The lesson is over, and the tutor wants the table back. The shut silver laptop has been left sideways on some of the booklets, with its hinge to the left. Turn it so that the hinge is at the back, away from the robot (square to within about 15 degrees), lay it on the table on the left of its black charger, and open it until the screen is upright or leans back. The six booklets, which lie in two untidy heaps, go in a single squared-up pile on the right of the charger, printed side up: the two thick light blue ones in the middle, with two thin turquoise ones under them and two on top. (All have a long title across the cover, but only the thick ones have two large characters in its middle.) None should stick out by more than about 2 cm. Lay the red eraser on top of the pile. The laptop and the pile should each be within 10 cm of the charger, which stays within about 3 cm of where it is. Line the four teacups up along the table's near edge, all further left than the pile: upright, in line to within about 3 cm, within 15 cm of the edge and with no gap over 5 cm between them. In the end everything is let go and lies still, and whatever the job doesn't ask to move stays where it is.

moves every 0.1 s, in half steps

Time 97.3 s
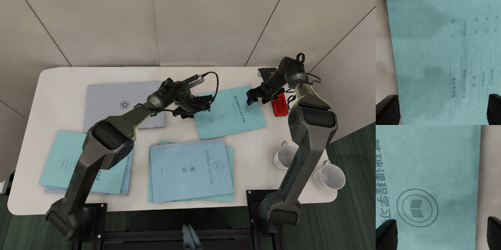C567 R584705363482598497595518524067 L525701350546588510586453521068

R496542494 L498532506
R496538494 L500536504
R496532494 L500536500
R496526494 L498534498
R496522494 L498532498
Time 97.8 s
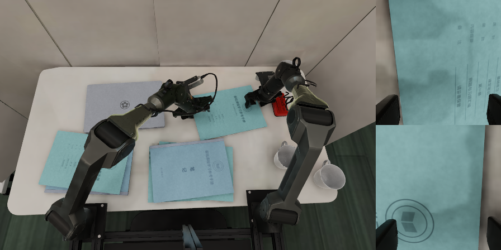C567 R583711363482598497595518524067 L525705351546588511586453521068

R496516494 L498526498
R496512494 L498522498
R496508494 L498518498
R496508494 L498516498
R496508494 L498518498
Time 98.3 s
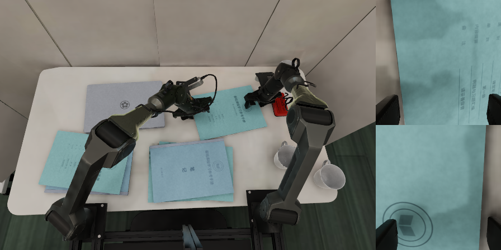C567 R583711363482598497595518524067 L525707351546588510586453521068

R496508494 L498514498
R496506494 L498508500
R496506494
R496506494
R496506494
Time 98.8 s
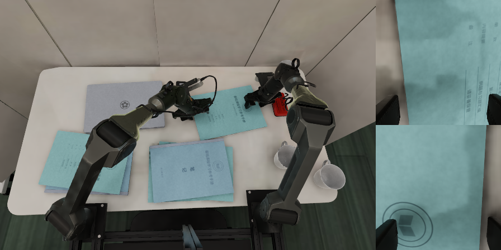C567 R583712363482598498595518524067 L525708351545589510586454521068

R498506494
R498504496
R498504496
R498504496
R498504496
R498504498
R498504498
R498504498
R498504498
hold
R498504498
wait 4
R496502498 L502500500
R492500496 L502502500
R488500495 L504502500
R484500495 L506500500
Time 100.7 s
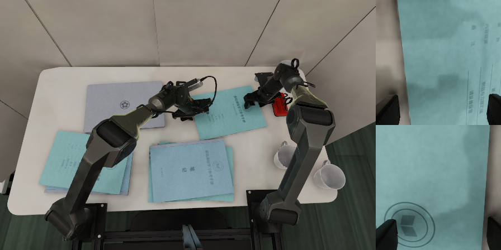C567 R583712363482598498595518524067 L524709351545589509586454521068

R480500495 L512496503
R478502493 L518492503
R478500493498500502500 L520490501502500498500
R474500493 L518490497502500498500
R470500492496498504500 L518490493502502498500
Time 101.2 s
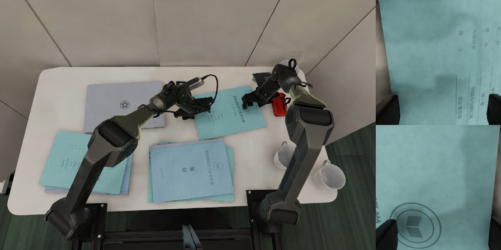C567 R581712362483599498595517525067 L526708352546588511586453521068

R470500490496498504500 L518488495504502498500
R472496493496500504500 L516484495
R476492493496500504500 L514478495
R476488493496500504500 L514476495
R477488489496500506500 L514474497
R483486487496504504500 L514474499502506500500
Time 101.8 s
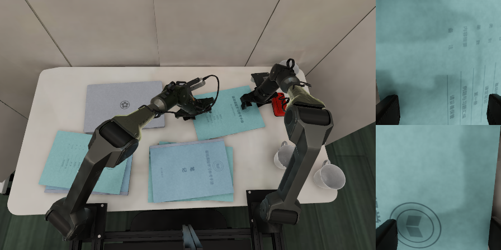C567 R580712362483598498595517526067 L527707352547588511585452520068

R491486487496508504500 L514476505502508502500
R497486486498512504500 L512484505500512504500
R503486484498514504500 L506498500498512508500
R507486484498516502500 L504504498496512508500
R513488485498516502500 L504504500498512508500
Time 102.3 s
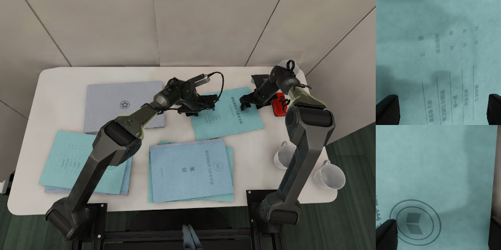C567 R579712360482598498596518522067 L530705354546588508587453515068

R517486487498518502500 L504502502498512508500
R519486487498518502500 L504502502499514510500
R519488487498518500500 L504502502499514510500
R521488487500518500500 L502504500498512508500
R521490491500514500500 L500504498498508506500
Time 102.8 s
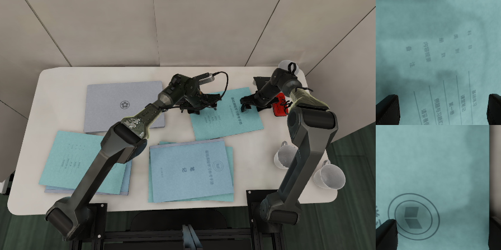C567 R579711358481598498597519515067 L532706355544590504589456509068

R518492495500512500500 L498504496498506506500
R518492497500508500500 L496502498500504504500
R518492497500508498500 L496500498
R518492497500508498500 L496500498
R518492497500508498500 L496498498
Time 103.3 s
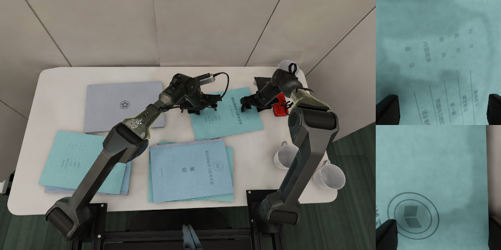C567 R579711357480598499597519513067 L532706355543590503590457507068

R518492497500506500500 L496498498
R516492499 L496498498
R512492501 L496498498
R508494500
R504494502
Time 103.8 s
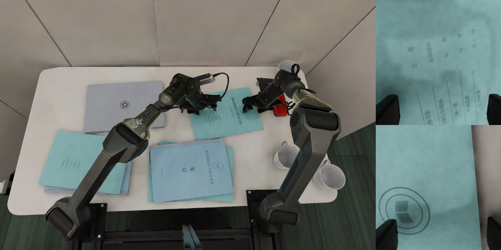C567 R581711356480598499597520510067 L532707355542591503590458506068

R502494504
R502494504
R500494504
R500494504
R498494506
R498496504
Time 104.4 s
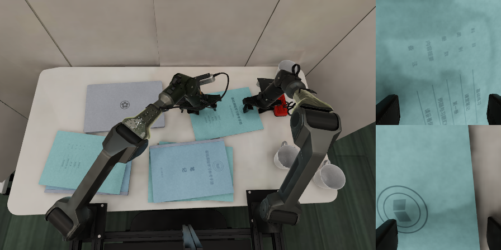C567 R581711356480598499598520510067 L532706355542591502590458506068

R498496504
R498496504
R498496504
R500492504 L496500492498488506500
R502488504 L493500486497478512500
R502478504 L473500483495472518500
R504470504 L463500480497476520500
R504464504 L455506486497484520500
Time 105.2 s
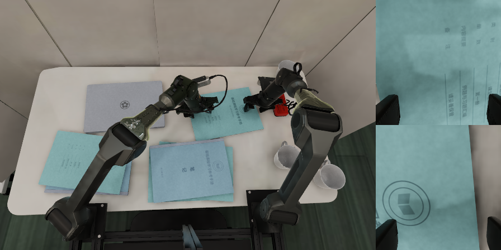C567 R581709356480598499597520510067 L526707351532595503593468517068

R506464504 L454514492499490520500
R506470504 L472522497499494516500
R506478504 L488528499499496512500
R504486504 L498526498498498506500
R504492504 L504528498
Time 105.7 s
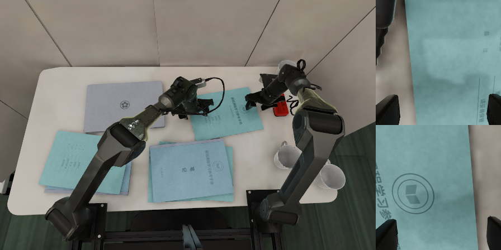C567 R581704356480598499597520511067 L520709350522598504595478521068

R504494504 L506522498
R504494506 L506514500
R504496506 L506508500
R502496504 L508508500
L508508502
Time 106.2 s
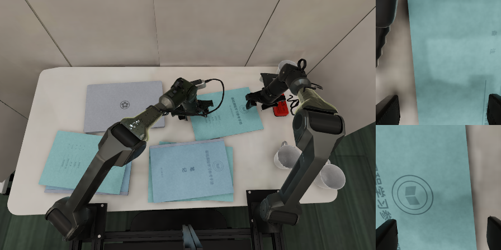C567 R582704357480598499597520510067 L520711350521598503596479521068

L506506502
L504504500
hold
hold
hold
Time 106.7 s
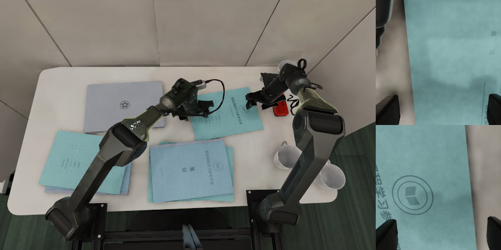C567 R582703357480598499597520510067 L520712350521598503595479521068

hold
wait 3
L502500500
L506500500
L512498503
L514498503
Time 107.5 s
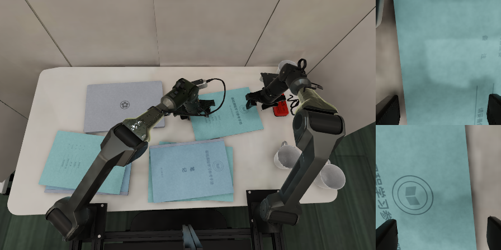C567 R582703357480598499597520510067 L522712351522597504595477521068

L514498503500504498500
L512496505500506496500
L515494511500508492500
L519492513501510488500
L519492515503512486500
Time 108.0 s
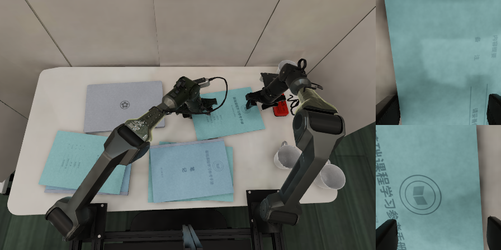C567 R582703357480598499597520510067 L525711353526597504595474518068

L519494515503512486500
L521492515503512484500
L521492515503510484500
L517492513503508488500
L515494511503508490500
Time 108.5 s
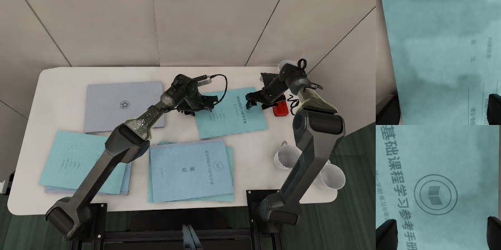C567 R582703357480598499597520510067 L528711356534594503593466513068

L512494505500506494500
L506496500500504496500
L504498498
L502498498
L502496498
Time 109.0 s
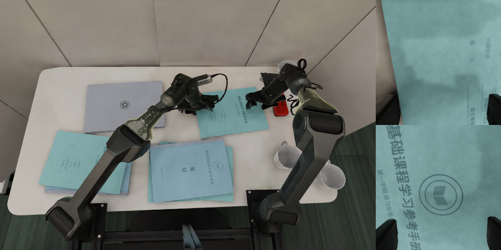C567 R582703357480598499597520510067 L529711356535593503593464512068

L502498498
hold
hold
hold
hold
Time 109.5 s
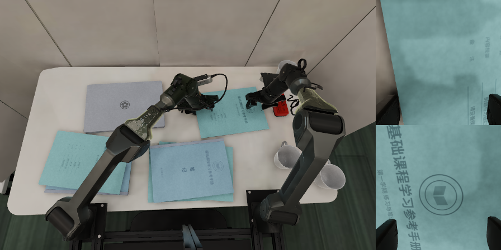C567 R582703357480598499597520510067 L529711356536593503593464511068

R500498498 L492488494500496498500
R498496498 L481476489500492496500
R496492494 L477450487502494492500
R492488492 L478424491505498488500
R462488470498502500500 L453436485504502494500
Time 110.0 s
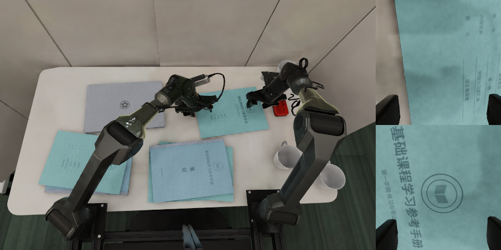C567 R581701356480598500598520510067 L526703351540592503591460513068

R431492448496504500500 L421460478504504500500
R390494426498506500500 L376484465504506508500
R364492417502508498500 L346492456503508512500
R353490410502508498500 L332490451503510514500
R351490408502510498500 L330488451503512514500
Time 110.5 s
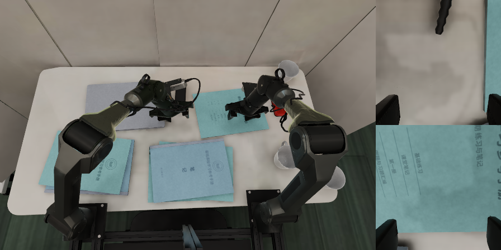C567 R560698341481598498598519506067 L503699342536593501593464509068

R351492410502510498500 L332490449503512512500
R350494412502512500500 L333494447501512512500
R346498420502510500500 L331498447501510512500
R344502424502510500500 L331500447501510510500
R337506431502510500500 L329504445501510510500
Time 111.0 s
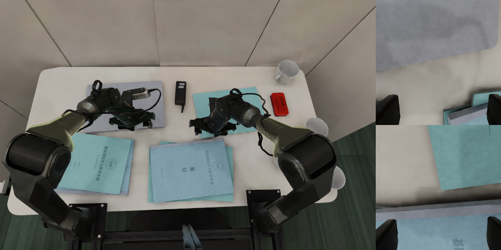C567 R525695321483599500599517500067 L465697329530596499596470502068

R335508437502510500500 L329508445501510510500
R331512443502508500500 L329510443501510510500
R331514443502508498500 L327510441499512510500
R333516439500508498500 L327510439499512510500
R337516435498508496500 L329508437497512510500
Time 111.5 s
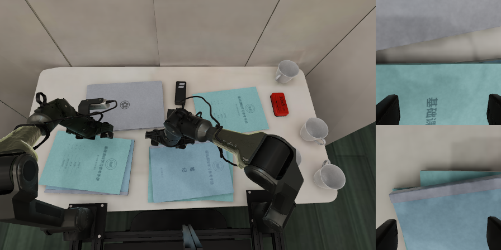C567 R488695310482598504598518496067 L430698320525597501597475498068

R339518435498506496500 L331508431495512510500
R339518433498506496500 L332508427493512510500
R347520436500506498500 L338510427494512508500
R355522436500506500500 L344510428494512508500
R395524448502504502500 L379508445494512506500
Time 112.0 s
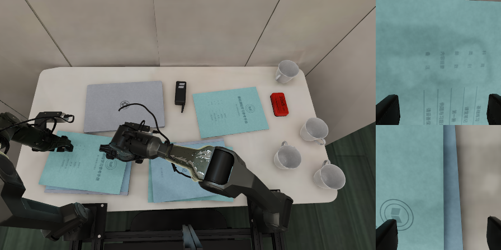C567 R454697297480598505598520492067 L396699307519598501598481494068

R430524460502502502500 L412506459494510504500
R467520478 L453504473494508500500
R488514491 L479504483492506498500
R498512496 L493502488492504498500
R500512496 L497502488492502498500
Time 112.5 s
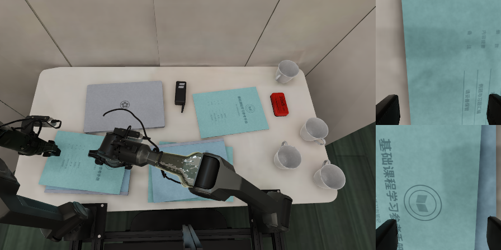C567 R448698294479598506597522491067 L389700305518598501598482491068

R500514494 L497502488494502498500
R502514494 L497502490494502498500
R500512494 L496502492
R500508496 L498502494
R500506498
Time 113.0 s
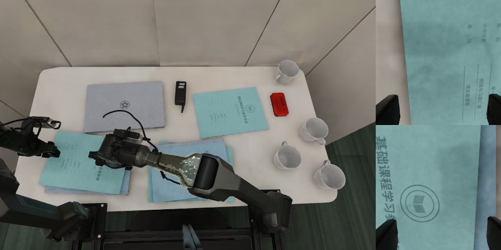C567 R448700294480598506597520491067 L388700303519598498598481490068

hold
hold
hold
R498512500 L500512500
R496524498498500498500 L500526500
R496536498498500496500 L500540500
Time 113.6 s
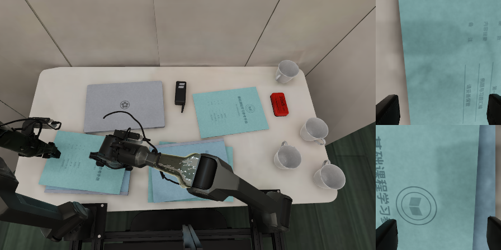C567 R448702294481598506598519491067 L388702303519598497597480489068

R496540498498500494500 L502550500
R494532500 L504544500
R492522500 L506536500
R494516502 L506526500
R494512502500502500500 L506522502
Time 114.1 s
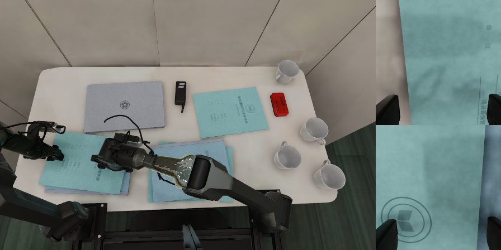C567 R448709293484599505598516491067 L388709303518598497598481489068

R496506502 L506516502
R496502502 L506510500
L506506500
L506506500
L506506500
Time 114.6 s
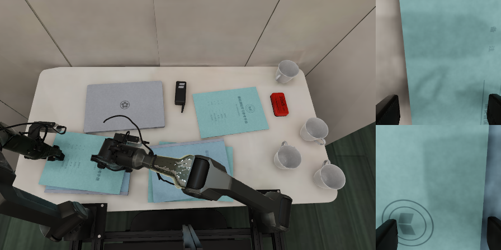C567 R447709293484599505598516491067 L388710303518598497598481489068

L506506500
L506504500
L504502500
hold
hold
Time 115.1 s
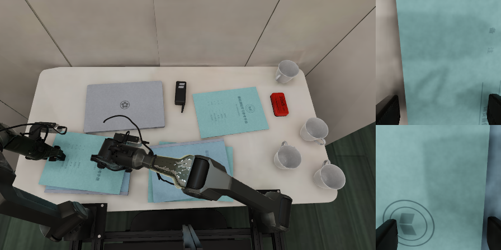C567 R447709293484599505598517490067 L389711303519598498598481490068

hold
L504500498
L508500498
L512500499
L514498501
R492500500500498502500 L516496501500500500500
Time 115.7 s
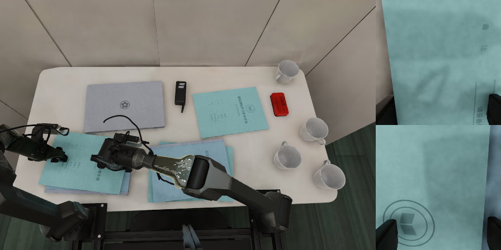C567 R447709294484599505598517490067 L390712302519598497598481490068

R486500499500498504500 L516494499
R482498499502498506500 L520494497498500496500
R480496497502498508500 L524496493496500494500
R478496497501498510500 L528496492494500492500
R474494497501498512500 L533496490493500490500
R474494497501498512500 L531496490492500492500
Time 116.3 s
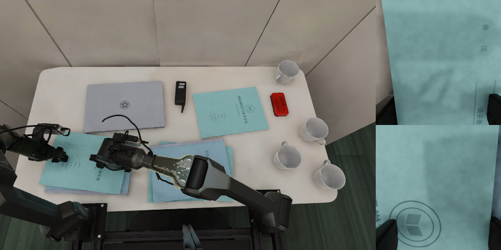C567 R446709294483598505598517490067 L391712302518598498598482490068

R474494497501498512500 L531496490494502492500
R474494497501498512500 L531496490494502492500
R474494497501498512500 L531496490495502490500
R476494497501498512500 L528494492494502492500
R478494499501498510500 L531494490494502492500
R478494499501498510500 L528494492494502492500
R478494499501498510500 L525498489492500492500
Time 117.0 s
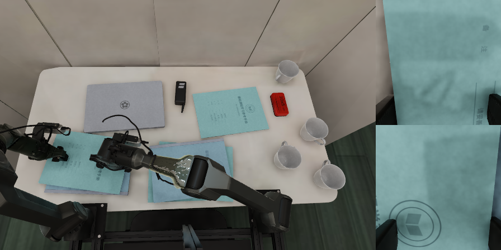C567 R446709294483598505598517490067 L391711303517598498598483489068

R476494499501498510500 L525498487493500490500
R478494499501498510500 L525498487493500490500
R478494499501498510500 L525498487493500490500
R478494499501498510500 L525498487493500490500
R478494499501498510500 L527498487493500490500
R478494499501498510500 L525498487493500490500
R478494499501498510500 L525498487493500490500
R478494499501498510500 L525498487493500490500
R480476499503498510500 L525486487493500490500
R482458497503498512500 L523472489494500492500
R484450497503498512500 L525464487493500490500
R484442497503498514500 L525462487493500490500
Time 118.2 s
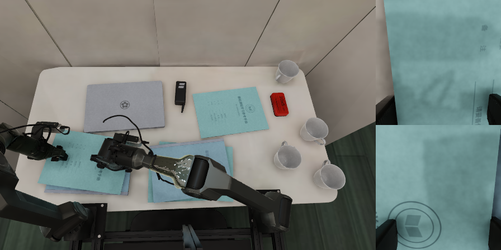C567 R447709293484599505598516490067 L392708303518598498598482490068

R482432497503498516500 L519460489492500492500
R480424499505498516500 L514458493494500494500
R478424499505498518500 L510462495494500496500
R478428499505498516500 L510466495496502496500
R480438499503498516500 L510476493496500494500
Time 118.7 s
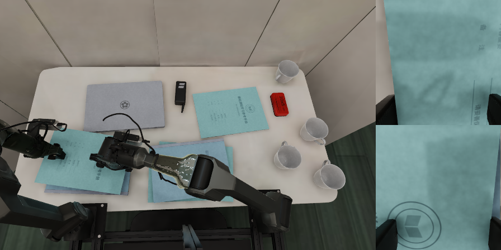C567 R448705293482598506598518491067 L392702302519598498598481490068

R478444499503498514500 L510484493496500494500
R478448499503498514500 L510488493496500494500
R478450501503498514500 L508490494496500496500
R478450501503498514500 L510490495496500496500
R478450499503498514500 L508494494496500496500
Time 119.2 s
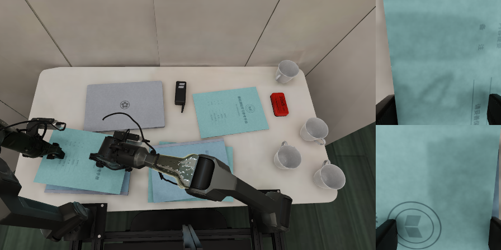C567 R448703293482598506598519491067 L392700302519598497598481489068

R480456499503498512500 L508498494496500496500
R480460499503498512500 L508498494496500496500
R480462499503498512500 L508500494
R480468501503498512500 L508500494
R480472499501498510500 L510500495
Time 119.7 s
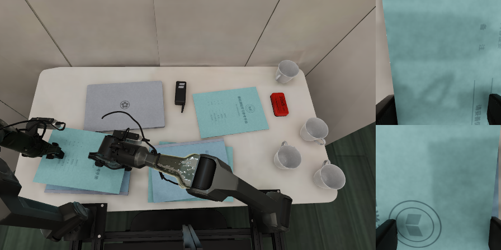C567 R447701293481598506598520491067 L392700302519598497598481489068

R480474499501498510500 L510500495
R480476499501498510500 L510500495
R480476499503498510500 L510502495
R480476499503498510500 L510500495
R480476499501498510500 L510500495
R480476499501498510500 L510500495
R480476499503498510500 L510502495
R480476499503498510500 L510502495
R480478499501498510500 L510500495
R480478499501498510500 L510500495
R482476499501498510500 L514500495
R484474501503498510500 L518500495496500494500
R498470504502498508500 L536498496496500494500
R514466505502498506500 L554494497496500496500
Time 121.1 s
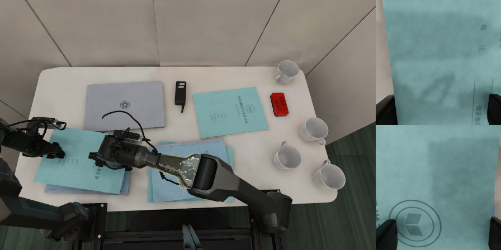C567 R449700293482598506598519491067 L394699303519598497597481489068

R535464512500498502500 L576492500
R551466519500498500500 L592492501496498496500
R559470525 L600494505498496496500
R563474525501496510500 L600496507498494494500
R567478530503494514500 L604500510500492494500
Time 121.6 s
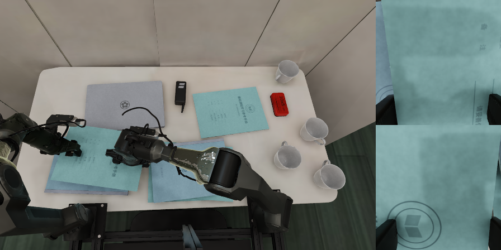C567 R465697295488599504599513492067 L410697304519598495598481490068

R568482534505494514500 L608502512500492494500
R572484538505494514500 L611500516502490496500
R576486538505492512500 L611498520502490496500
R576486538505492512500 L611498522504490496500
R578486536505492512500 L613496526506490494500
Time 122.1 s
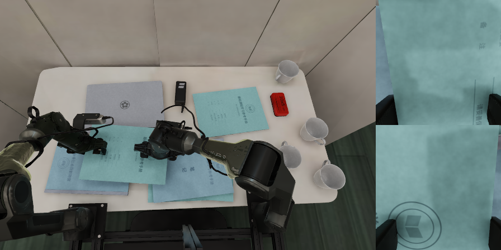C567 R487696301487599503599513497067 L431697305520598493598480495068

R578488536503494512500 L613494530508490494500
R580488536503494512500 L614494534510490495500
R582490536503496510500 L614492540512490495500
R584492535504496508500 L618490548514488495500
R586494531502496506500 L619486556518488493500
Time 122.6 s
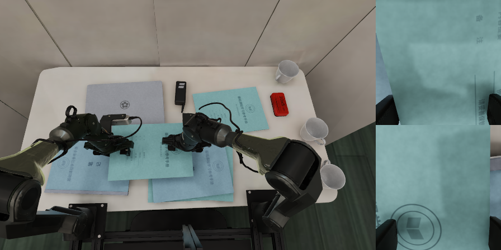C567 R509695308484599504599516502067 L453698304520598490598480499068

R591498527500494506500 L623484565521486491500
R595500523498494504500 L625482569523486489500
R597502519498494502500 L628480573523486489500
R601506513496494500500 L632478573525488487500
R604508510492494498500 L634476573525488485500
